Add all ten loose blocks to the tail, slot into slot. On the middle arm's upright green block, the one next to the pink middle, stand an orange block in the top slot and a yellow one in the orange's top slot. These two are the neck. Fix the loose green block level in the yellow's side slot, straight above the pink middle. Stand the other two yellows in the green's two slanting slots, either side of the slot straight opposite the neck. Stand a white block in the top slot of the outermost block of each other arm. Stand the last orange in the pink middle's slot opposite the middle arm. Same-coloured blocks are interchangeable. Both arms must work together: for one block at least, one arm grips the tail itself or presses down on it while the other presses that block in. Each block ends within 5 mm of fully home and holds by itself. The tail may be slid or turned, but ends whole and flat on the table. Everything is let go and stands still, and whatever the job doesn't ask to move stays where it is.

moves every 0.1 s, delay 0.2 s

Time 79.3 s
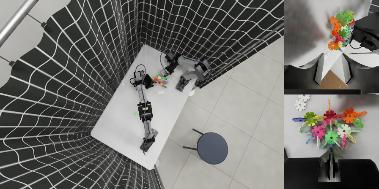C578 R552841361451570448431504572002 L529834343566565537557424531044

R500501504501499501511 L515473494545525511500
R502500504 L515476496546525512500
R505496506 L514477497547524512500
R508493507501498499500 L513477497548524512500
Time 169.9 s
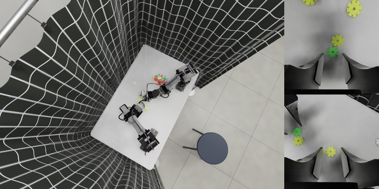C578 R495833310408537483482500598044 L487842280533588536575499434044

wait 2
R500510499500501500500
R500518498500503500500
R501521499500503500500
R501521500 L500504499
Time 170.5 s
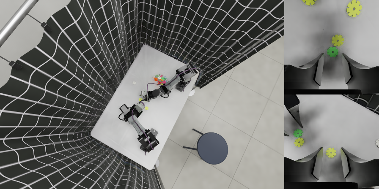C578 R495835309408536484482499598044 L487842280533588536575499434044

R499515501 L499508498
R497511500498502501500 L499510497
R499510500 L499512498
R500510500 L498513499
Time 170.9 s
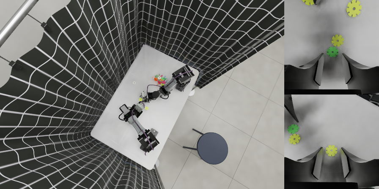C578 R496841309408537485484498599044 L487842280533588535575498434044

R500508501 L498511501
R502510501 L498508500
R503510502500501498500 L498506500
R504512502500501496500 L499506499500500500500
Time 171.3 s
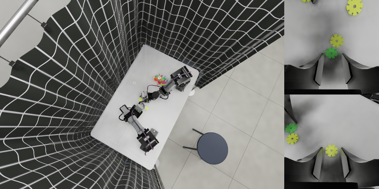C578 R495842309408536485484498599044 L487844279533588535576498435044

R504512502500501496500 L499506498
R504511502500501496500 L499506499
R504511502500501496500 L499506499
R504511502500501496500 L499505499
R504511502500501496500 L499505499
R504511502500501496500 L499505499
R504510502501500497500 L500504499
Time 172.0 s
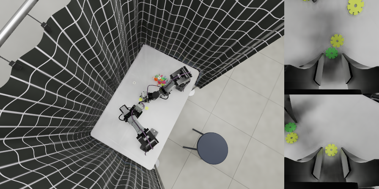C578 R496843310408536486484499599044 L487845279533588535576497435044

R504510502501500497500 L500503500
R504510502502500497500 L500503500
R504509502502500496500 L500502500
R504509502502499496500 L501502499
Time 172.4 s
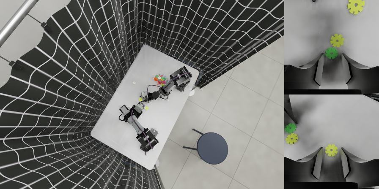C578 R495843310408536486485500599044 L486845279533588535576497435044

R504509502503499496500 L501502499
R504509502503499496460 L501502499500501500460
R504509502503499496460 L501502499500501500460
R504509502502499496471 L502502497499500499471
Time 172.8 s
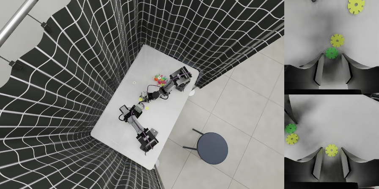C578 R495843310408536486485500599030 L486846280532587536576499435029

R504509502502499496471 L502502497499500499471
R504509502502499496471 L502502497499500499471
R497494498499500502490 L502499500500500499490
R491479495496500507490 L502496503502500499490
R492475496497500506490 L503490502
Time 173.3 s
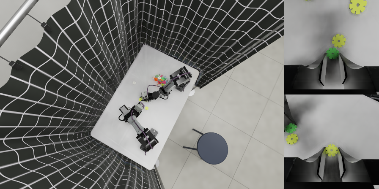C578 R495843310408536486485500599030 L486846280532587536576499435030

R494472497497500505490 L503483501500500499490
R495463496498498504490 L504474501500498497490
R495455494499497505490 L504464501500497495490
R502445496502488506490 L506459509498490490490
R508436499505479509490 L511460513497484484490
R518428504508469512490 L518465517492477477490
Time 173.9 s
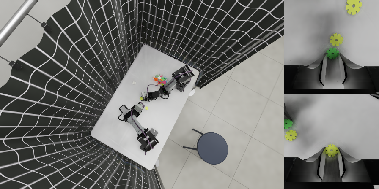C578 R499841311410542485482496598030 L486841280535587535576495436030

R527431512511464513490 L526470517487474471490
R528438512512464514490 L528473519484472467490
R527443508511465515490 L530471520483472466490
R520453498509471515490 L530470520481472466490
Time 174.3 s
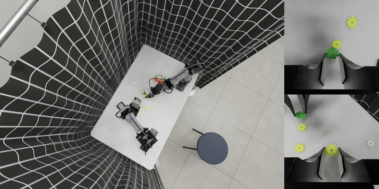C578 R506824316415540465457487589030 L489835285544582537585474455030

R516459490507476515490 L530469520480472466490
R508468482503483513490 L529469520478473466490
R500470480500490513490 L529468519477473466490
R495468483498494513490 L528468520476474466490
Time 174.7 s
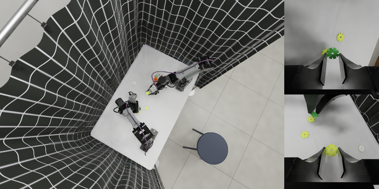C578 R513819317424541450438478576030 L495830291557573537581444484030

R493467487497496514490 L528467520475475466490
R490467493497498513490 L528467521474476467490
R489467495496499513490 L527467521473477467490
R489467495496499513490 L525468519474480470490
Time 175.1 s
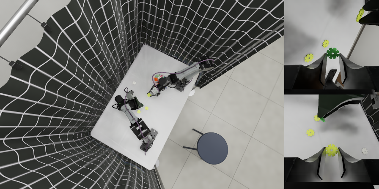C578 R514819314426542447435477573030 L501826297568563537562423516030

R489466495496499513490 L522470519476482472490
R489467495496499513490 L518472516479485476490
R489467495496499513490 L516474514482488479490
R490469495496499512490 L513477512486491483490
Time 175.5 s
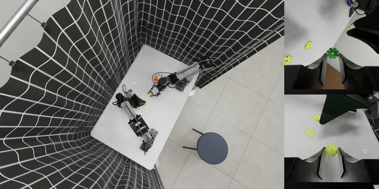C578 R514819314426541447435476572030 L506822301576554537538418542030

R492475495497499510490 L511479510489493486490
R494482496497499507490 L508481508492495490490
R496489497498499504490 L507482506495497493490
R498495498 L506484505497498494490
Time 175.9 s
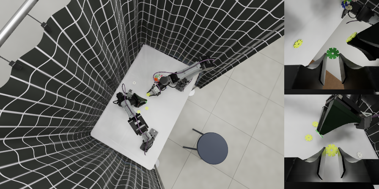C578 R512813314423533446437472573030 L508821303578550537526419553030

L505484505497499495490
L505485504498499495490
R501503501 L505485504498499495490
R501503501 L505488503498499496490
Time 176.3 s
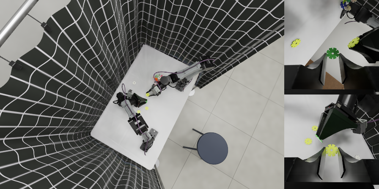C578 R511811313422530445437472573030 L509819304579549537524420554030

R501503501 L503492502498499497490
R501503501 L502495501
R500503501 L500497500
R500503501
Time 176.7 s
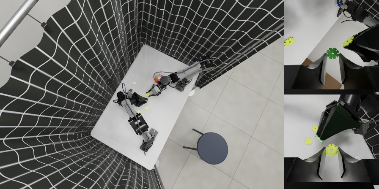C578 R511811313423530445437472573030 L510817305580547537521420556030

R500503501
R501503501
R500502501
R501502501
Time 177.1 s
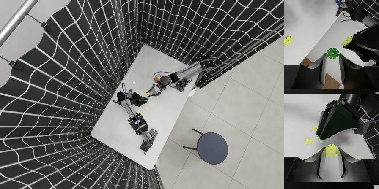C578 R511811313423530444437472572030 L510816305580546537520420557030

R501502501
R501503500
R501502500
R501502500
R500502501
R500502501
R501502501
R501502500
R501502500
R501502500
R501502497
R501502495500501500490
R501502492
R500502493
R498502496
R497502499500504500490
R497501499500503500490
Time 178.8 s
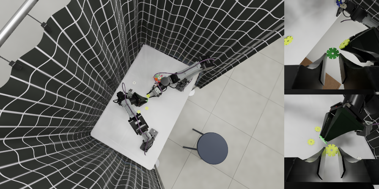C578 R512811310424531443436472571030 L510816305580546537520420557030

R497500499500503500490
R496500500
R496500500
R497500500
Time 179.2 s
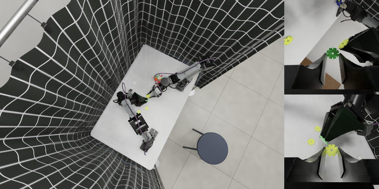C578 R512811310423531444436471571030 L510816305580546537520420557030

R497499500
R497497500
R497497500
R498496499
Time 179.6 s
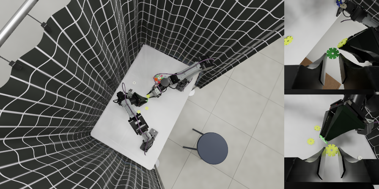C578 R512812310423532445437472573030 L510816305580546537520420557030

R498496499
R499496499
R499497499
R499497499
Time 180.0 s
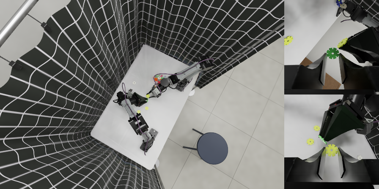C578 R512812310422532446438472573030 L510816305580546537520420557030

R500498499
hold
hold
hold
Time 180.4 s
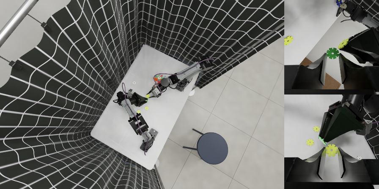C578 R512811310422531445438472573030 L510816305580546537520420557030

hold
R500500500
hold
R499499498
R499500497
R499500496
R499501497
R499501499
hold
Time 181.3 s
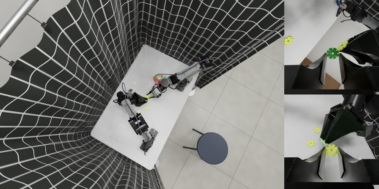C578 R512811309422531445437471573030 L510816305580546537520420556030

hold
hold
R499502499
R499503499
R499502499
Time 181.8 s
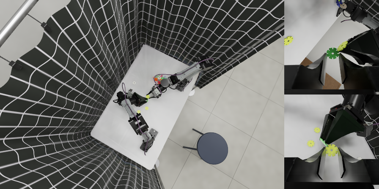C578 R511811309422531445438471573030 L510816305580546537520420556030

hold
hold
hold
hold
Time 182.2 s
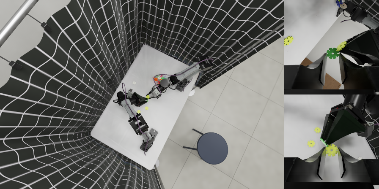C578 R511811308422531445438472573030 L510816305580547537520420556030

R500501500
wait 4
R500500499
R500501498
R500500497
R501500496499499500490 L500499501
R503499490498496500490 L500496505503500499490
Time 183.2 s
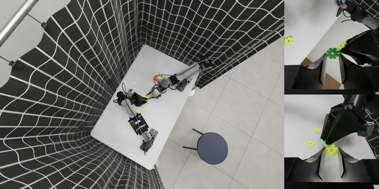C578 R511812308422531446438471573030 L510817305580547537521420557030

R506499485497493499490 L500494509506499498490
R512497474495488498490 L499488515510498496490
R519496464492482498490 L499483521514497495490
R523495458491479497490 L498478525517497494490
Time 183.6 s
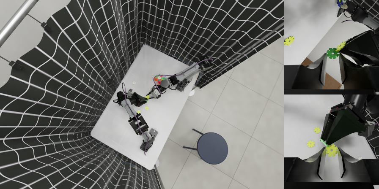C578 R511812308422531446438471573030 L510817305580548537522420556030

R528494451489475496490 L498474529520496493490
R528494452490475496490 L498474528520496493490
R528494454490476496490 L498474528519496493490
R521496466493482497490 L499481521514497494490
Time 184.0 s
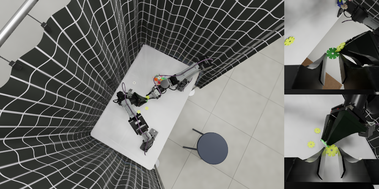C578 R511812307422530446438472573030 L510817305580547537522420556030

R515497474494486498490 L500486516511498495490
R511498480496489498490 L500489512508498496490
R510498482496491498490 L500491511507498496490
R508498487497493499490 L500492508505499497490
R506499491498495499490 L501494507504499497490
R504499494499496499490 L501495506503499497490
R503499496499498499490 L501496504503499498490
R502500499500499500490 L501497503502499498490
R500500501500500500490 L501498502501500498490
R499500504501501500490 L501499500500500498490
R499500505501502500490 L501500499
R499500504
R499500504 L502500499
R499500504 L502499499
R499500504 L502499499
R499500504 L502499499
R499500504 L502499499
R499500504 L502499499
R499500504 L502499499
R500500503 L502499499
R500500502
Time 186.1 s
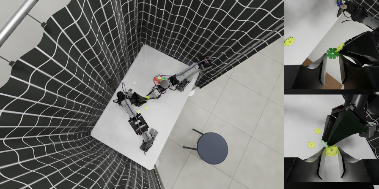C578 R511812307422530446438472573030 L509817305580547537522419555030

R500500502
R500501502
R500501502
R500501502 L502500499
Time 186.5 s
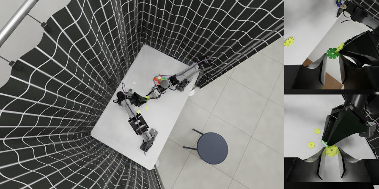C578 R511812307421530446439471574030 L509816305580547538522419555030

R501501502 L502501499
R501502502 L502501499
R500502501 L502501499
R500503501 L501502498
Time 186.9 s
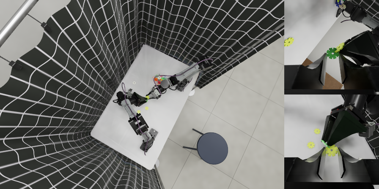C578 R511811307421530446439471574030 L509816305580546538521419554030

R500503501 L501502498
R500502501 L501502498
R500503501 L501502499
R500503501 L501502499
R500503501 L501502499
R500502501 L501501499
R500502501 L501501499
R503501495499497499490 L498503501499500501490
R506499490498494499490 L495504504501499502490
R505499490498495499515 L495504504
R505499490498495499515 L496504504
R505499490498495499514 L496504504
R505498490498495500500 L495504504501499503490
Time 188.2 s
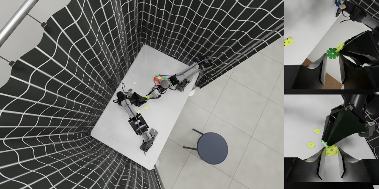C578 R511812308421531447439471574043 L510816305580546538521419554030

R505497490498494500500 L495503504501500503490
R504497491498495500500 L495503504502500503490
R503497492498495500500 L495503504502500503490
R507497495498496500500 L495503504502500503490
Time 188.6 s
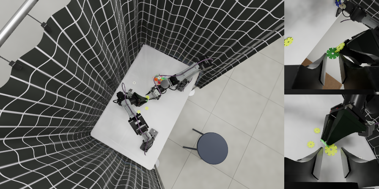C578 R511812307421531446439472574044 L510816305580546538520419555030

R510497499499497500500 L495503504502500503490
R515494506 L495503504502500503490
R519492511 L495503504
R516498510 L494500499496495502490
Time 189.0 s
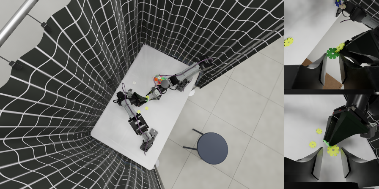C578 R513810307423529444437472572044 L509816305580546539521418554030

R512510507 L493498493492490502490
R513517509500501495500 L493493484486484501490
R516516512499502496500 L492487476483479501490
R508522501494503496500 L490479470480472501490
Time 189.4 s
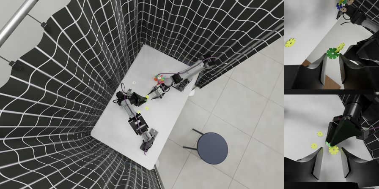C578 R515805307423526442436472572044 L508818304577549540517423561030

R496528487490504496500 L490478467478468500490
R485544472487505493500 L490480464477464498490
R480550462484506493500 L489482464476463497490
R480544464483507495500 L491485467479465496490
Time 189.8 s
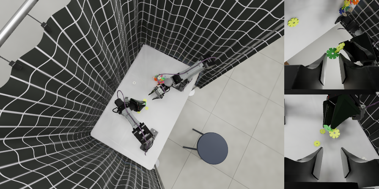C578 R516815304425530441435480573044 L505811295563558551497436577030

R479532467482508498500 L493488470481468496490
R481519476484508502500 L497492473484473494490
R482512480486507504500 L499494475486477494490
R484504487489506506500 L501497480489483494490
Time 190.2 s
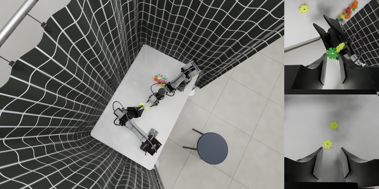C578 R513837293428537441436496576044 L500805287544566561470447579030

R487501492492505506500 L503498483491487495490
R491496496494504505500 L505501487494492496490
R493492498495503505500 L507502489495495497490
R494491499496503505500 L507503491496497498490
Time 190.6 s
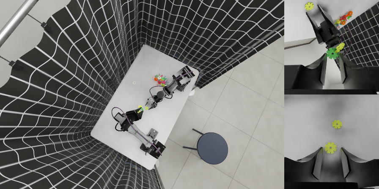C578 R511842290426534441438500578044 L498803283538569562456454577030

R495493499497503504500 L507502492497498498490
R496496500497503503500 L507502492497499499490
R497497500498503502500 L507502492
R498497501498502502500 L506501493
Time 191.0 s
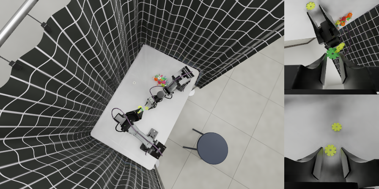C578 R510840290425530441438500579044 L499803283537569562455456577030

R499497501 L504501495
L501501498
R501502501
R502503501
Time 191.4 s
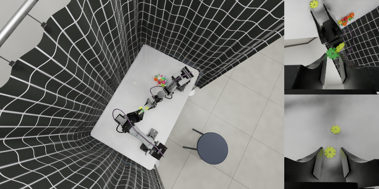C578 R509839290423527442440500580044 L500804281537570561454457578030

R502504501
R502503501
R502503501
R502503501
R502503501
R502503501
R502502501
R502502501
R502502501
R502502501
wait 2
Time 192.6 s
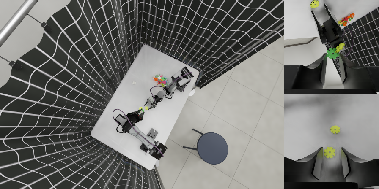C578 R509839290423528442440500580044 L500804281537570560454457578030

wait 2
R501504498
R503508496
R503508496
R502506496
R498503498
